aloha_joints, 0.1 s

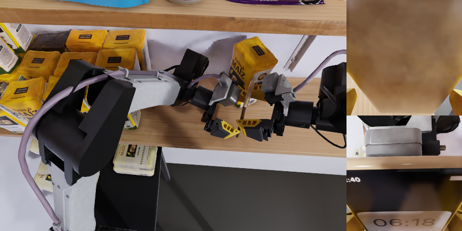R joints -9 90 53 -30 -66 -68, 329 -126 154, 30 88 -37, 95 -30 6, 78. L joints -28 123 78 -5 72 53, 337 -122 107, -27 -93 -24, -95 29 -7, 93. Camera 59 0 569, 49 10 -87, 11 -99 -6
[-0.485, 2.155, 1.369, -0.095, 1.264, 0.928, 0.99, -0.159, 1.566, 0.930, -0.526, -1.154, -1.192, 0.83]

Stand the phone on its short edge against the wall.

[-0.471, 2.150, 1.379, -0.141, 1.272, 0.971, 1.00, -0.160, 1.566, 0.936, -0.526, -1.163, -1.206, 0.40]
